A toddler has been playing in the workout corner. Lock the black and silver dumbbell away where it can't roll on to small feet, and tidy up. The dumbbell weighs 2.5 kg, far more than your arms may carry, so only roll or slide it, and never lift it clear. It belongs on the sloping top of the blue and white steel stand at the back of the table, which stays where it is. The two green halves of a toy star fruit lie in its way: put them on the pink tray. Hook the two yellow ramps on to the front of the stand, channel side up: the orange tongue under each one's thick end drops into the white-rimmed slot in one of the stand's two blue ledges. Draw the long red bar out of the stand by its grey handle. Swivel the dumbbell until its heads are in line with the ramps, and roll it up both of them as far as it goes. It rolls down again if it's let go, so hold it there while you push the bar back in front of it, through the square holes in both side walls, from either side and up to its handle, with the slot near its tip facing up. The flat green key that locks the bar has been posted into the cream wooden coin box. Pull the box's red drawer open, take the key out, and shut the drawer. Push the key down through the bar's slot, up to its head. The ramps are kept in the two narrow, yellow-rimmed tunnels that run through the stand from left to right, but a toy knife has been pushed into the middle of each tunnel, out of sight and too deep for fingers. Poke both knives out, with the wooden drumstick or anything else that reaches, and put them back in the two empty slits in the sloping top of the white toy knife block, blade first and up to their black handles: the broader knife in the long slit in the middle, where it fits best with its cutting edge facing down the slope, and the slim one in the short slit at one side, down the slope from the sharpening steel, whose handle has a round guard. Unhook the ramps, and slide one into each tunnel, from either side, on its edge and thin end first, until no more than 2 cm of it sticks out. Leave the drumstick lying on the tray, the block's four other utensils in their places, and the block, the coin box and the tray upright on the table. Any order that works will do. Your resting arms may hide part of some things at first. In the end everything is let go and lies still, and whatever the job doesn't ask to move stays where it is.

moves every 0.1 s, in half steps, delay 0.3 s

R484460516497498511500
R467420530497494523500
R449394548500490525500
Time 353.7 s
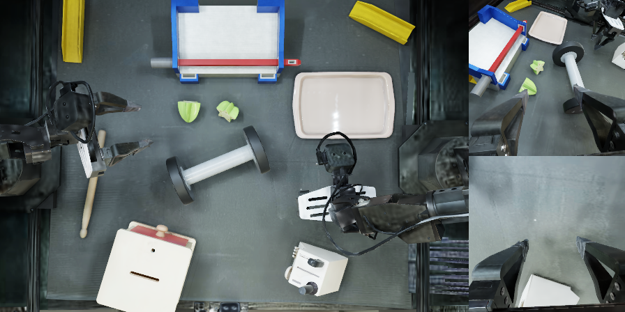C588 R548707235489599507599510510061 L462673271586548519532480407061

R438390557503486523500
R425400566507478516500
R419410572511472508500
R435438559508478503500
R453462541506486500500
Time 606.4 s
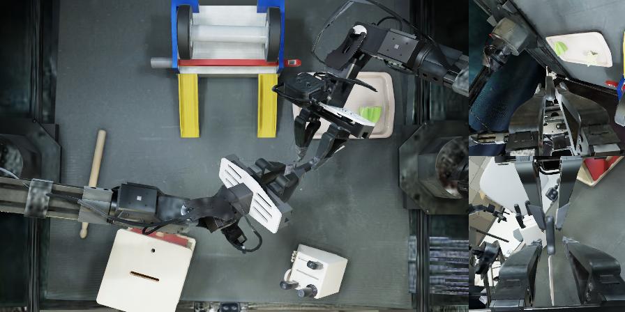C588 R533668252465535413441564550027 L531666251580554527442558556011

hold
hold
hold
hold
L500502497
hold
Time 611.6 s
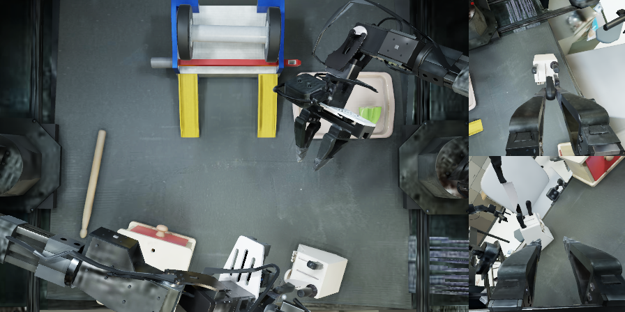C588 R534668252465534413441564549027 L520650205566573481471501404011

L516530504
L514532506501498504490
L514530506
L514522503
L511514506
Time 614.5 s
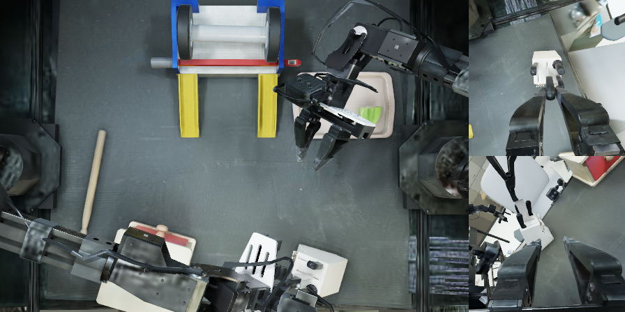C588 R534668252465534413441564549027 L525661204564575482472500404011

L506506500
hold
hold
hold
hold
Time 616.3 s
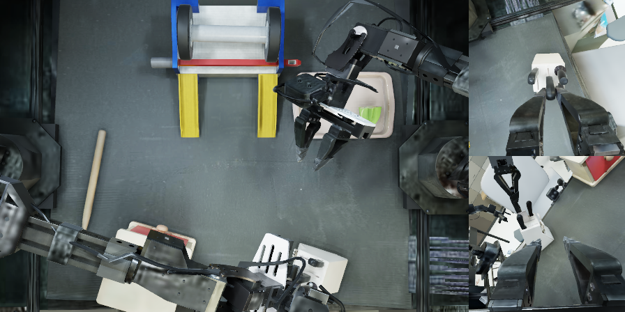C588 R534668252465534413441564549027 L531668203565575483473502404011

L506514489
L506512489
L504512490
L503512492
L504514490
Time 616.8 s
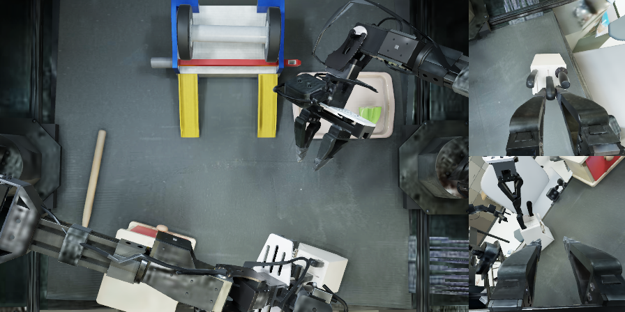C588 R534668252465534413441564549027 L533671203564575483473502404011

L506516492
L506518492
L506518492
L506516492
L504516493
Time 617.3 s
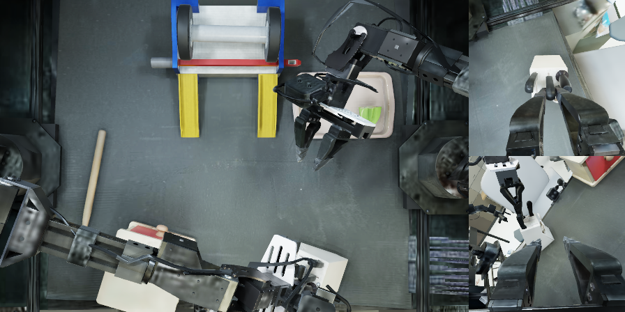C588 R534668252465534413441564549027 L535673202565574483473502404011

L504514493
L500508494
L500504497
L497504497
L497502497
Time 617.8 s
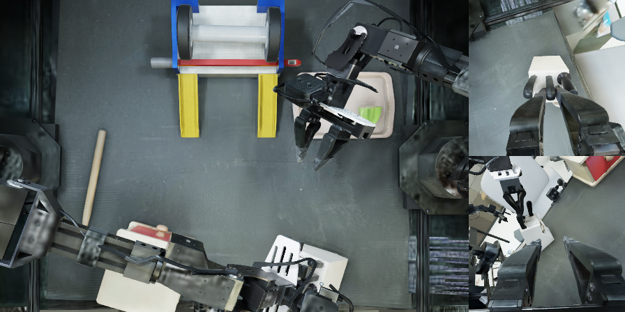C588 R534668252465534413441564549027 L536676201565574483473502404011

L499502496
L497504497
L496504496
L496502496
L497502497
L497504497
hold
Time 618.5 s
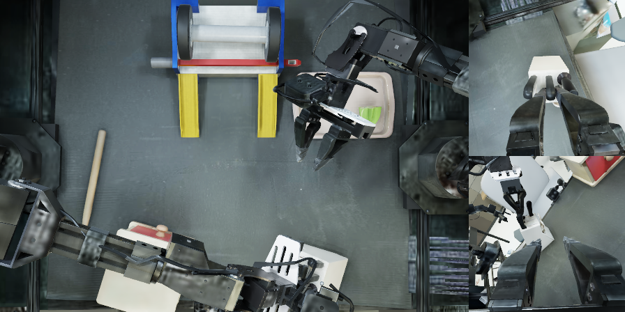C588 R534668252465534413441564549027 L536676201565574483473502404011

L499504499
L499504499
L499504499
hold
L499502499500500500514
L499504499500500500507
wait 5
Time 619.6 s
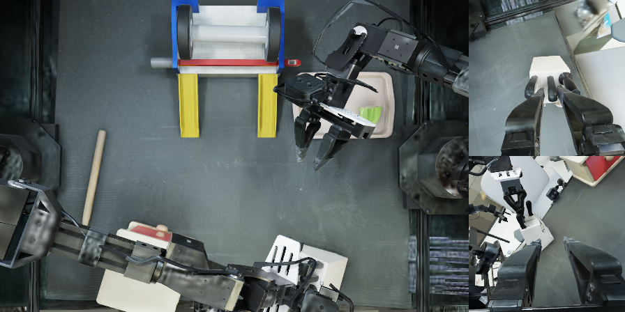C588 R534668252465534413441564549027 L536676201565574483473502404016

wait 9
L492484506
L483470508
L462442516503502500530
L446412520503506497530
L439418524510518499518
L438446525517530503500
L442476527520536506500
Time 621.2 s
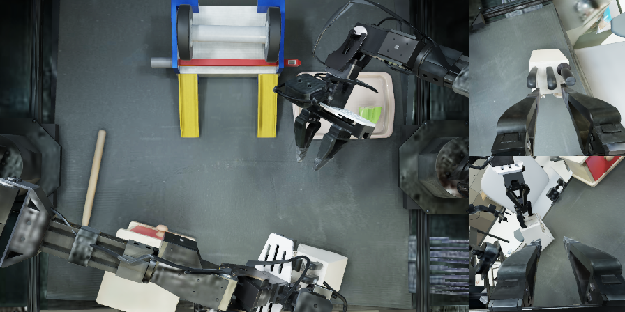C588 R534668252465534413441564549027 L530672203562577484472502404043

L446486528520536506500
L452484534518534504500
L453488535516536504500
L455488534513536504500
L453492532513538504500
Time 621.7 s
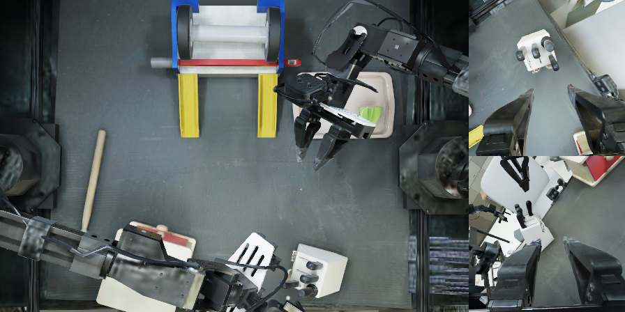C588 R534668252465534413441564549027 L516668205552583479446513417045

L455494534513538504500
L452496531510538504500
L455498531507538504500
L453500530506538503500
L455506531504540504500
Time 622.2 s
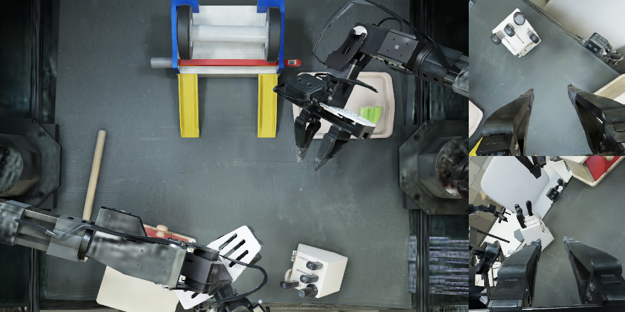C588 R534668252465534413441564549027 L504669210540588474422518440045

L453508530503540506500
L453510530500540506500
L452514528499540504500
L450518527496538504500
L450518527493540504500
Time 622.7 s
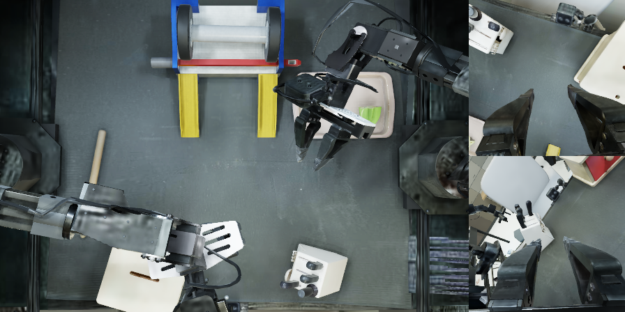C588 R534668252465534413441564549027 L492672214525591467406516471045

L449526528490538507500
L446532528487538507500
L445542530484536510500
L449542528483530511500
L465534521487520510500
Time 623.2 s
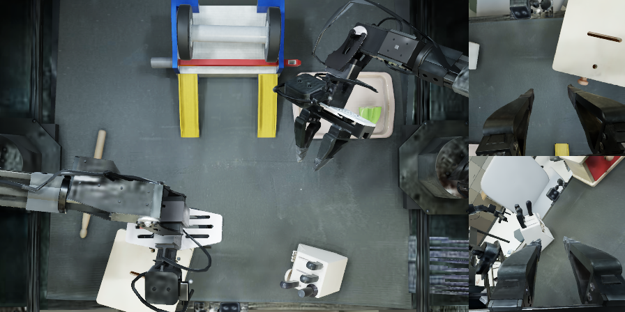C588 R534668252465534413441564549027 L480678219508590457401511504045

L473536516489512511500
L477538511490508513500
L480538511490506513500
L486532511490504510500
L487528510492504508500
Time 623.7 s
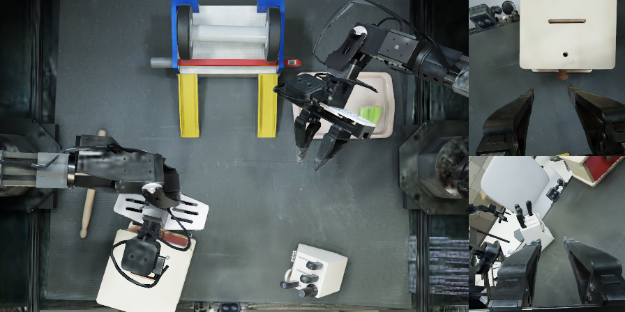C588 R534668252465534413441564549027 L471685222495586450402506521045

L492522508493502507500
L493522507496502507500
L492520508496502507500
L492522508494502508500
L493518510493502507500
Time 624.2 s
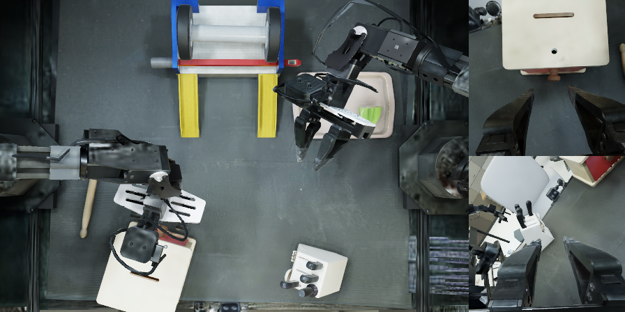C588 R534668252465534413441564549027 L468689223489584447403503525045

L496514507494500506500
L499508507
L500506506
L501506504
L500506506
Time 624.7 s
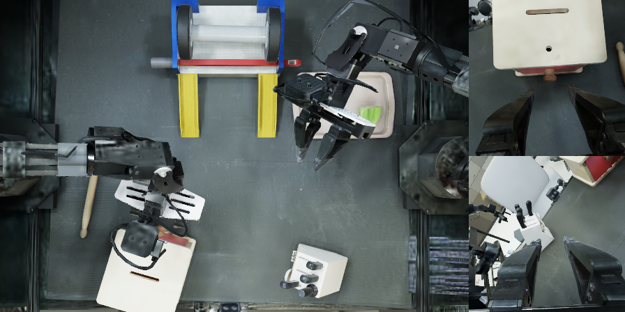C588 R534668252465534413441564549027 L467691224486583446404501526045

L501506504
hold
hold
hold
hold
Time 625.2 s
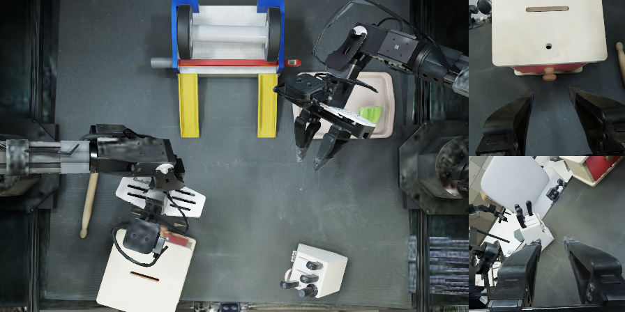C588 R534668252465534413441564549027 L467692224485582444403500526045

hold
L496516490
L493530482
L492534477
L493524482
L494520480
L496520482
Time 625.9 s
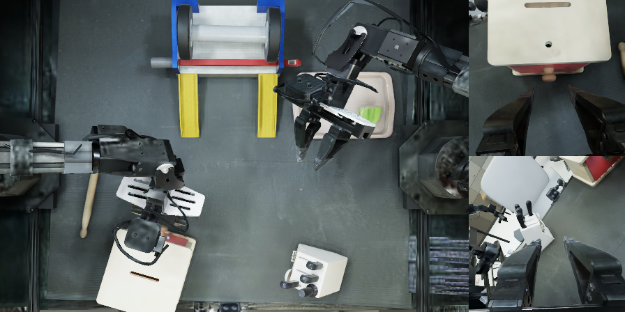C588 R534668252465534413441564549027 L466696223486582444403500524045

L494518483
L496516484
L493516484
L494516483
L494516483
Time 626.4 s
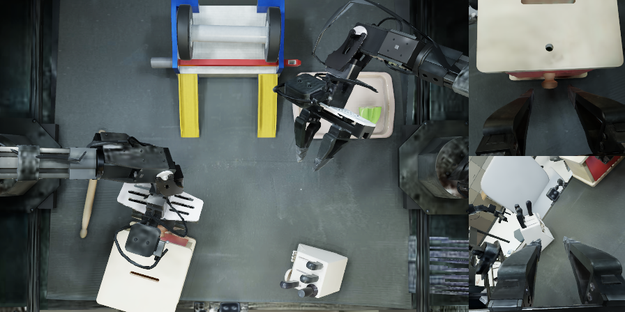C588 R534668252465534413441564549027 L465700221486582444403500524045

L496512487
L497506489
L497502494
L497502494
L497500494
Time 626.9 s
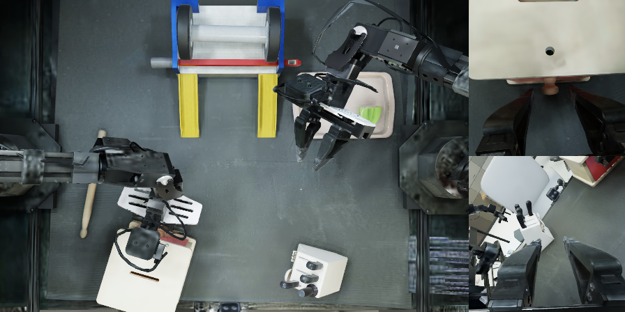C588 R534668252465534413441564549027 L465702219486582444403500524045

L497500494
L497500494
L497500497
hold
hold
hold
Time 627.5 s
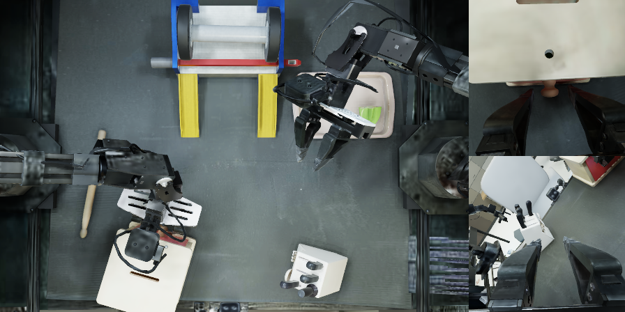C588 R534668252465534413441564549027 L464703218485582444403500525045

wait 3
L501498499500500500464
L501498499500500500464
L500500500500502500477
L500500500501500501488
L501498499500500500488
L500500500500502500488
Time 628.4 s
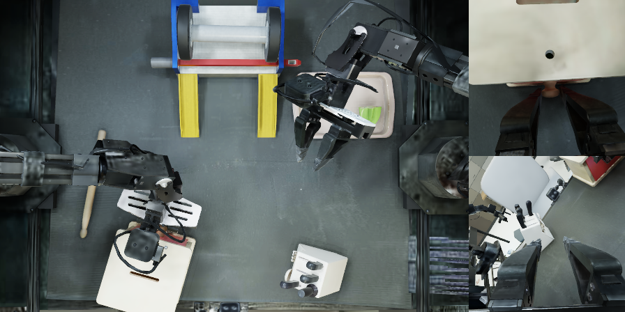C588 R534668252465534413441564549027 L464703218485582444403500526023

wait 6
L508500528
L517500557
L520500559
L523500568
L523500565
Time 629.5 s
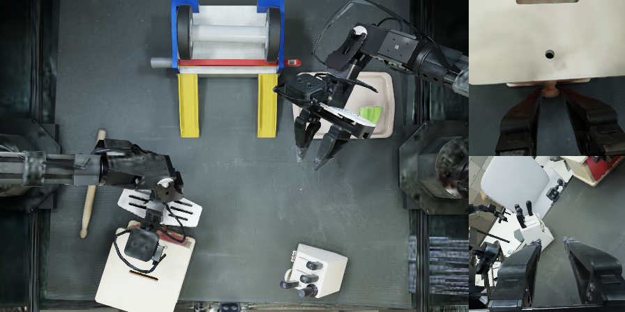C588 R534668252465534413441564549027 L465703221483582445404500528023

L523500565
L516502547
L514500540
L513500535
L513500538
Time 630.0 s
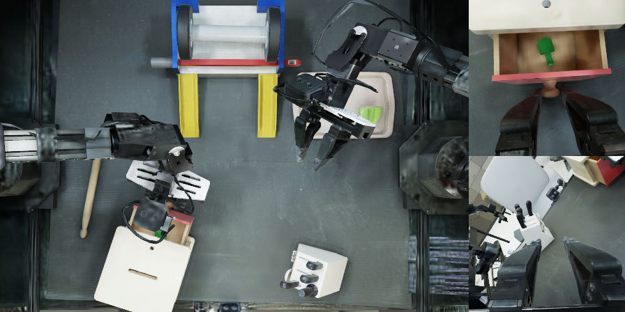C588 R534668252465534413441564549027 L468703233483582445404500528023

L513500535
L508500531
L508500528
L510500527
L508500525
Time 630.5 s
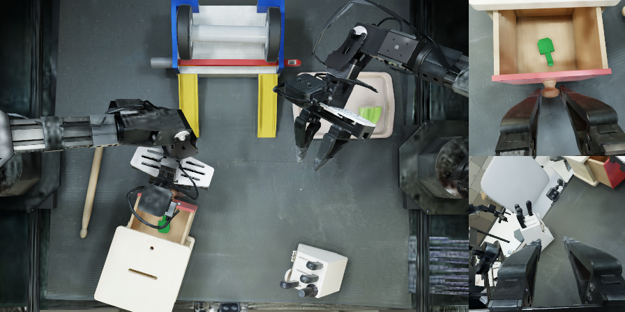C588 R534668252465534413441564549027 L470703238483582445404500528023

L507500524
L506500520
L504500516
L504498513
L503500511
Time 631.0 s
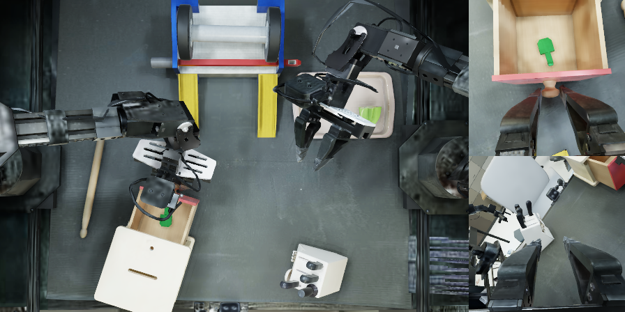C588 R534668252465534413441564549027 L471703241483582445404500528023

L503500511
L504500510
L503500508
L504500507
L504500504
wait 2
